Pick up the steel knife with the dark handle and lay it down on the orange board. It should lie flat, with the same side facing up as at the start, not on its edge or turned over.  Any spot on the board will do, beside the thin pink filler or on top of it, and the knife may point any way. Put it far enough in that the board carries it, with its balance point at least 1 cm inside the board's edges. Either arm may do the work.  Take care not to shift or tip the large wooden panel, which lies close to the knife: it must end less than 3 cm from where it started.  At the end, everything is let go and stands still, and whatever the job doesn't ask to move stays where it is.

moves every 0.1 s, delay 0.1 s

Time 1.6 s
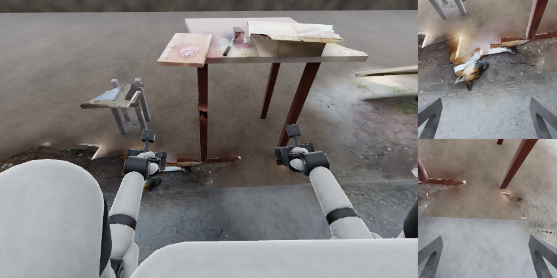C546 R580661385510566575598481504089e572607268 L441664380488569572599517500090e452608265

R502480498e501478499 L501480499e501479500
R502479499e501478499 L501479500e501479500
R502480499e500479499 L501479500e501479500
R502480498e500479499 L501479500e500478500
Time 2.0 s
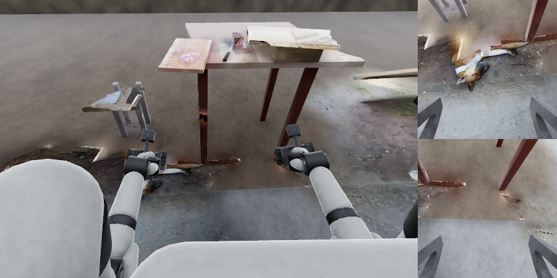C546 R580661385510566575598481504089e572607268 L441664380488569572599517500090e452608265

R502480498e501478499 L502479500e501478500
R502480498e501478499 L501479500e501478500
R503480499e501478499 L501479500e501478500
R502480498e500478499 L501479500e501479500
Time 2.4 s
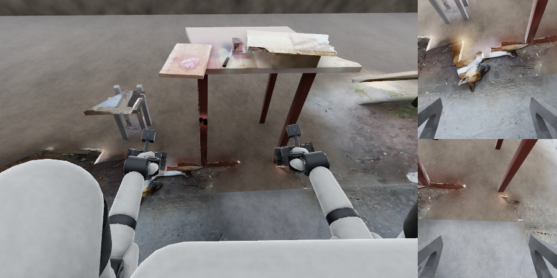C546 R580661385510566575598481504089e572607268 L441664380488569572599517500090e452608265

R502479499e500478499 L501479500e501479500
R502480498e500478499 L501479500e501479500
R502480498e500478499 L501479500e501479500
R502480498e501478499 L501479499e501478500
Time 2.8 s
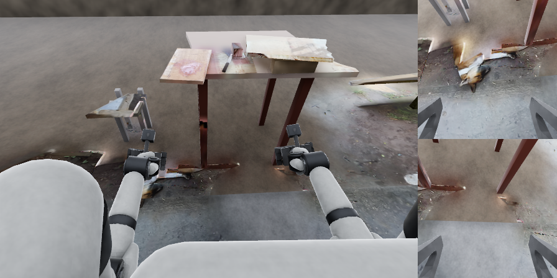C546 R580661385510566575598481504089e572607268 L441664380488569572599517500090e452608265

R502480499e501478500 L501480499e500478500
R502480498e501479499 L502479500e500478500
R502480499e500479499 L501479501e501479500
R502480498e500479499 L502479500e501479500
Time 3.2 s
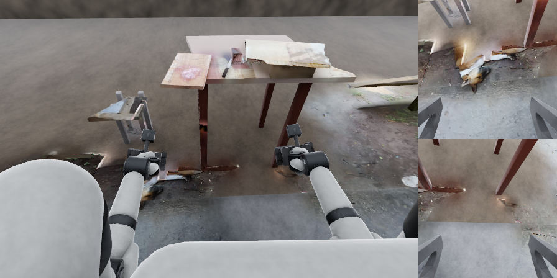C546 R580661385510566575598481504089e572607268 L441664380488569572599517500090e452608265

R502480498e501478499 L501479500e501479500
R502480498e501478499 L501479500e501478500
R502479499e500478499 L501479500e501478500
R501480499e500478500 L501479499e501478500
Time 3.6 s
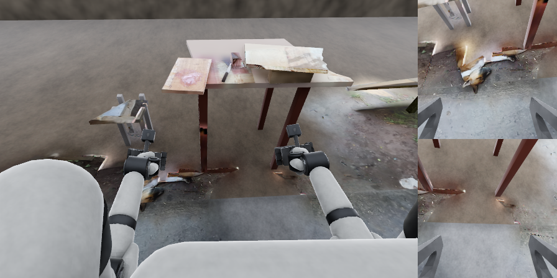C546 R580661385510566575598481504089e572607268 L441664380488569572599517500090e452608265

R502480498e501478499 L501479499e501479500
R502480498e501478499 L501479500e501479500
R502480498e500479499 L501479500e501479500
R502480499e500479499 L501479500e501478500
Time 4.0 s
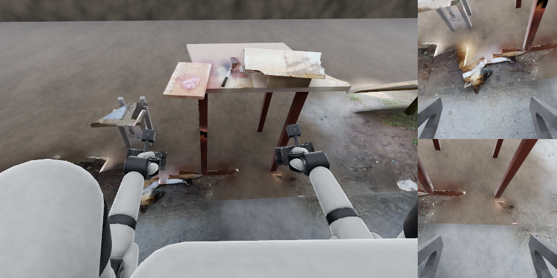C546 R580661385510566575598481504089e572607268 L441664380488569572599517500090e452608265

R502480499e500478500 L501479500e501478500
R502481498e501479499 L501480500e501479500
R502488498e501486499 L501487500e501486500
R502495498e501493499 L501494500e501493500
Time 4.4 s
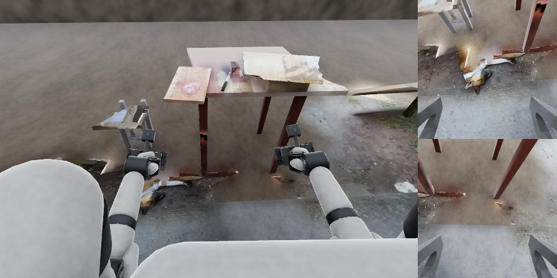C546 R580661385510566575598481504089e572607268 L441664380488569572599517500090e452608265

R502499498e500498499 Le501498500
R502501498e500499499 Le501499500
R502501499e500499500 Le501500500
R502501499
R501501499
R501500499
hold
R499487495499504502485
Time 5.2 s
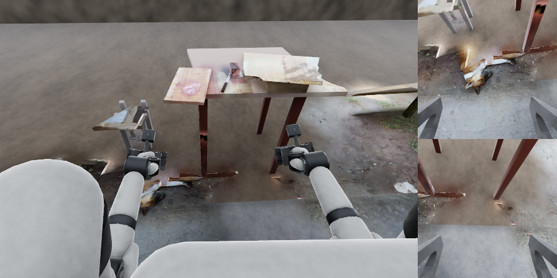C546 R580660385510566575598481504089e572607267 L441664380488569572599517500090e452608265

R497474491498508505485
R495461489498511508472
R494457487498513509480
R494456486498513509478e466507501
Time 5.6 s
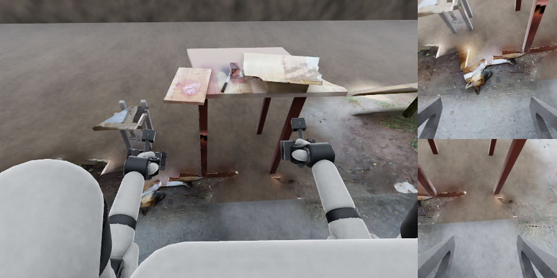C546 R579649381513569571599488494058e568608266 L441664380488569572599517500090e452608265

R492459485497513509489e460505506
R492464487498512509494
R494466490499510507500
R498481494499506504500
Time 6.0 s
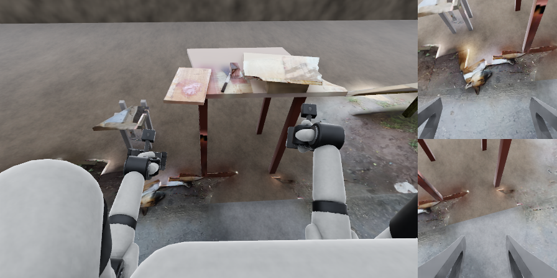C546 R577634376517573566597498477041e556610268 L441664380488569572599517500090e453608265

R498492499e488498504
Re493499501
hold
hold
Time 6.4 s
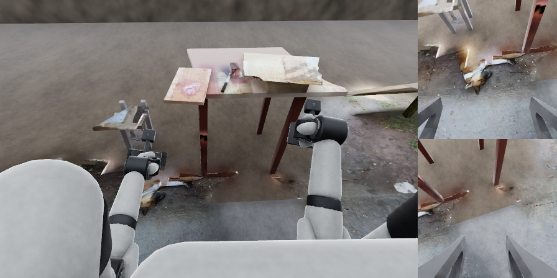C546 R577630375518574565596500474041e552610269 L441664380488569572599517500090e453608265

hold
hold
B504502500
B509504500
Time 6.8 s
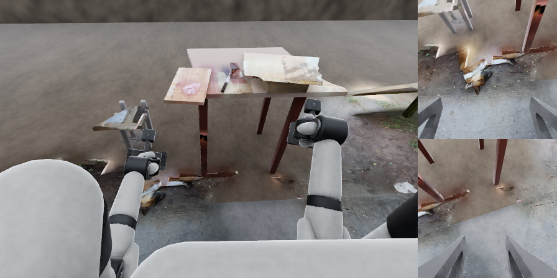C546 R576630375518574565596500474041e552610270 L441664380488569572599517500090e452608265

B513507500
B516508500
B517509500
B517509500
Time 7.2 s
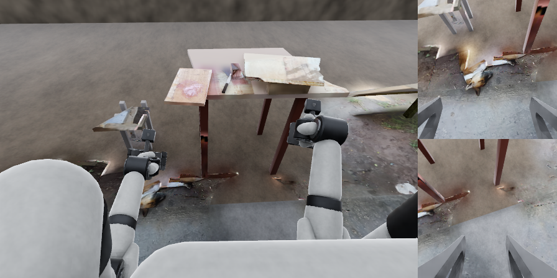C546 R577630375518574565596500474041e552610269 L441664380488569572599517500090e453608265

B517509500
B517509500
B516509500
B516510500
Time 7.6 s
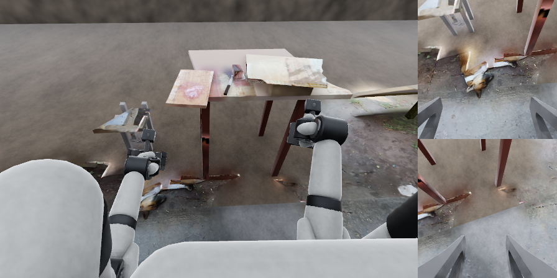C546 R576630375518574565596500474041e552610269 L441664380488569572599517500090e453608265

B516510500
B517510500
B517509500
B517509500
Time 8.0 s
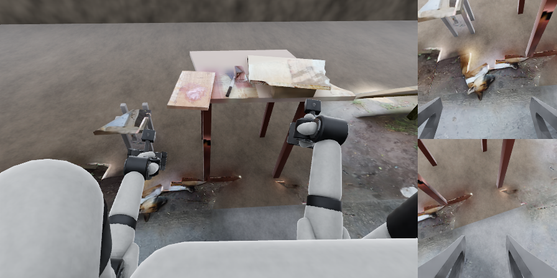C546 R576630375518574565596500474041e552610269 L441664380488569572599517500090e453608265

B517509500
B517509500
B517509500
B517509500
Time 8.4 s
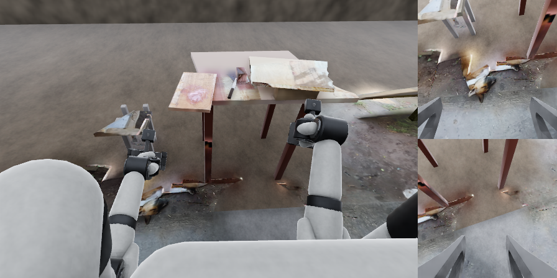C546 R576630375518574565596500474041e552610269 L441664380488569572599517500090e453608265

B517509500
B516509500
B516510500
B516510500
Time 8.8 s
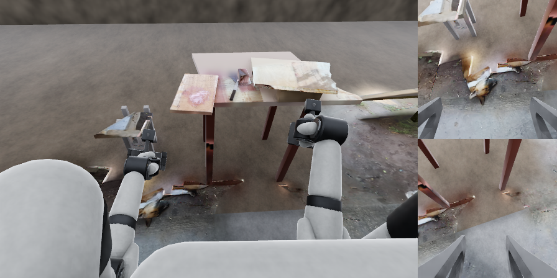C546 R576630375518574565596500474041e552610269 L441664380488569572599517500090e453608265

B517510500
B517509500
B517509500
B517509500
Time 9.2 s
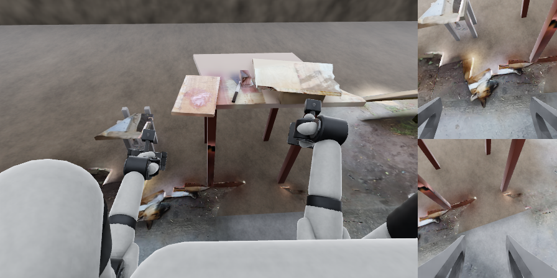C546 R576630375518574565596500474041e552610269 L441664380488569572599517500090e453608265

B517509500
B517509500
B517509500
B517509500
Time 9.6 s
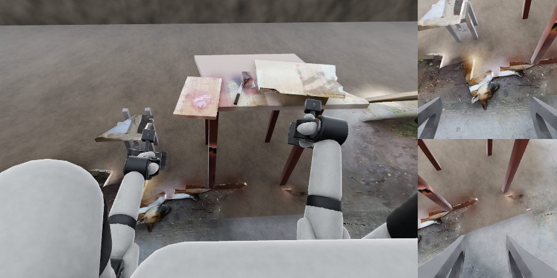C546 R577630375518574565596500474041e552610269 L441664380488569572599517500090e453608265

B517509500
B516510500
B516510500
B516510500
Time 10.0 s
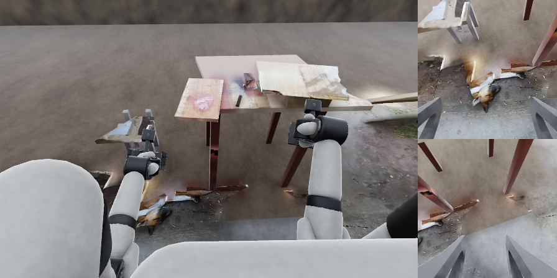C546 R577630375518574565596500474041e552610269 L441664380488569572599517500090e453608265

B517509500
B517509500
B517509500
B517509500
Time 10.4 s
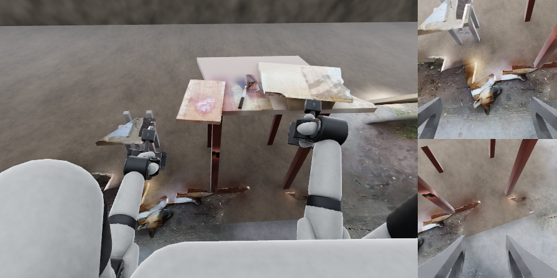C546 R577630375518574565596500474041e552610269 L441664380488569572599517500090e453608265

B517509500
B517509500
B517509500
B517509500
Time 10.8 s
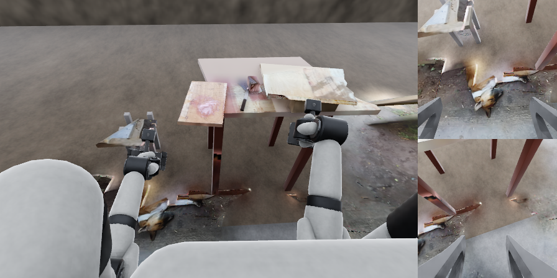C546 R577630375518574565596500474041e552610269 L441664380488569572599517500090e453608265

B517509500
B516509500
B516510500
B516510500
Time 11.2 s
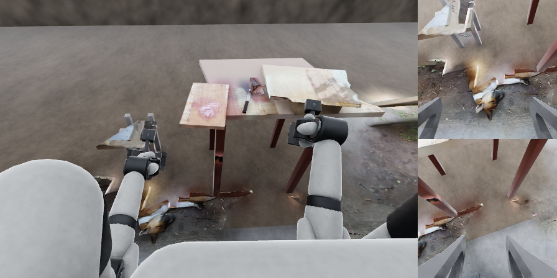C546 R577630375518574565596500474041e552610269 L441664380488569572599517500090e453608265

B517510500
B517509500
B517509500
B517509500
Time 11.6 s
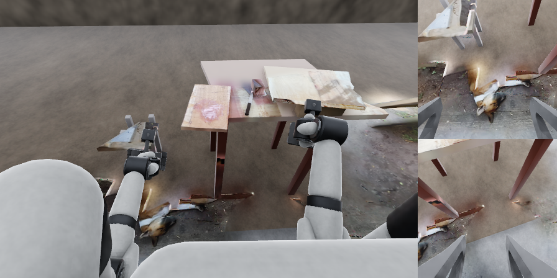C546 R577630375518574565596500474041e552610269 L441664380488569572599517500090e453608265

B517509500
B517509500
B517509500
B517509500
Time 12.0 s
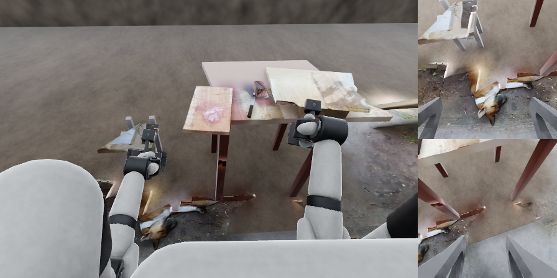C546 R577630375518574565596500474041e552610269 L441664380488569572599517500090e453608265

B516509500
B516510500
B516510500
B517510500
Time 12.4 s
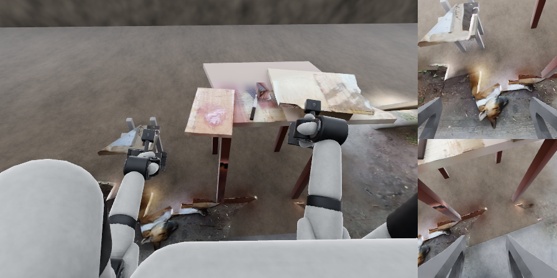C546 R577630375518574565596500474041e552610269 L441664380488569572599517500090e453608265

B517509500
B517509500
B517509500
B517509500
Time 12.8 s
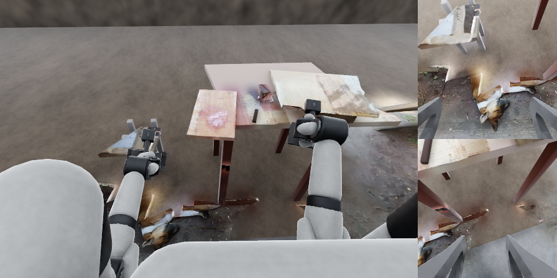C546 R577630375518574565596500474041e552610269 L441664380488569572599517500090e453608265

B517509500
B517509500
B517509500
B517509500
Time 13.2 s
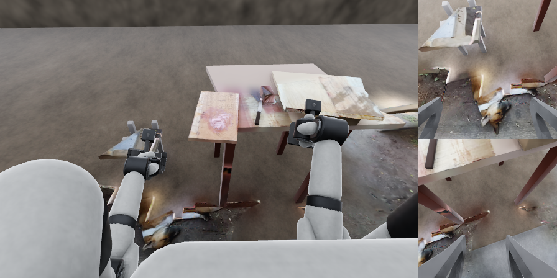C546 R577630375518574565596500474041e552610269 L441664380488569572599517500090e453608265

B517509500
B516510500
B516510500
B516510500
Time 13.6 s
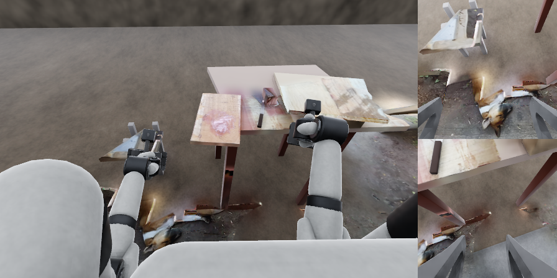C546 R577630375518574565596500474041e552610269 L441664380488569572599517500090e453608265

B517509500
B517509500
B517509500
B517509499
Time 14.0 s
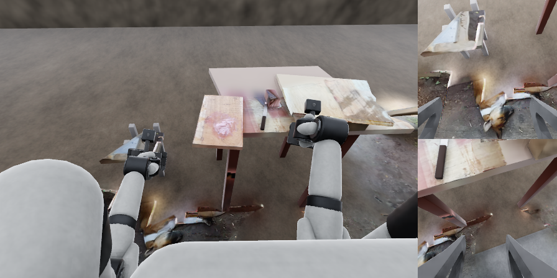C546 R577630375518574565596500474041e552610269 L441664380488569572599517500090e453608265

B517509500
B517509500
B517509500
B517509500
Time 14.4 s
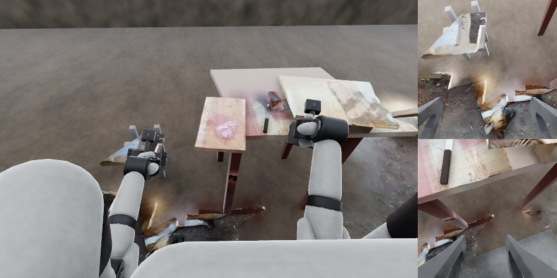C546 R577630375518574565596500474041e552610269 L441664380488569572599517500090e453608265

B516509500
B516510500
B516510500
B517510500
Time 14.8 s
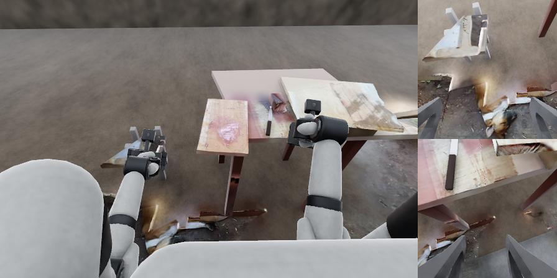C546 R577630375518574565596500474041e552610269 L441664380488569572599517500090e453608265

B517509500
B517509500
B517509500
B517509500
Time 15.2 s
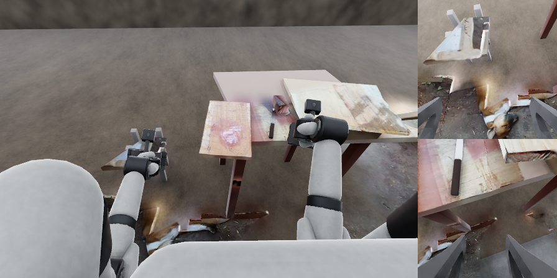C546 R577630375518574565596500474041e552610269 L441664380488569572599517500090e453608265

B517509500
B517509500
B517509500
B516509500
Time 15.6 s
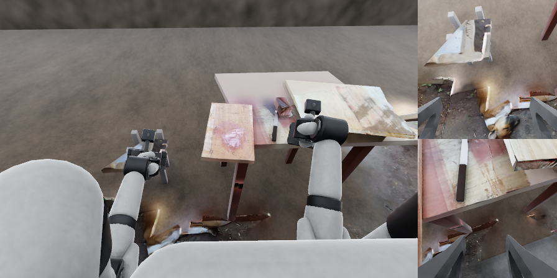C546 R577630375518574565596500474041e552610269 L441664380488569572599517500090e453608265

B516510500
B516510500
B517510500
B517509500
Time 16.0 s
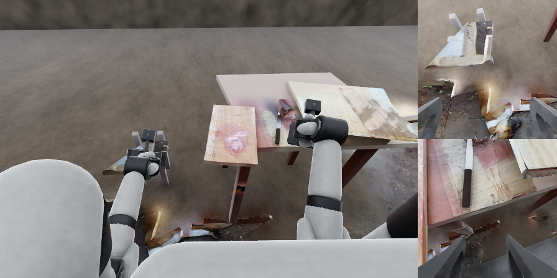C546 R577630375518574565596500473041e552610269 L441664380488569572599517500090e453608265

B517509500
B517509500
B517509500
B517509500
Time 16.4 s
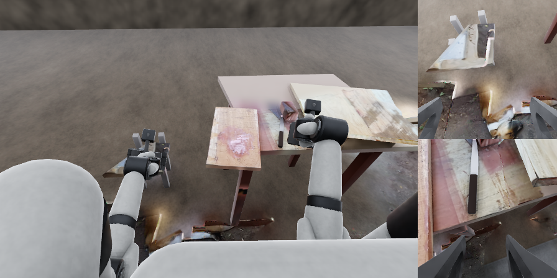C546 R577630375518574565596500473041e552610269 L441664380488569572599517500090e453608265

B517509500
B517509500
B517509500
B516510500
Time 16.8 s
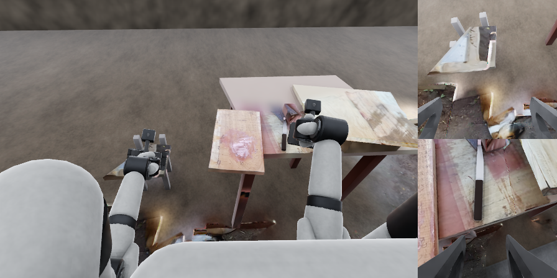C546 R577630375518574565596500473041e552610269 L441664380488569572599517500090e453608265

B516510500
B516510500
B517509500
B517509500
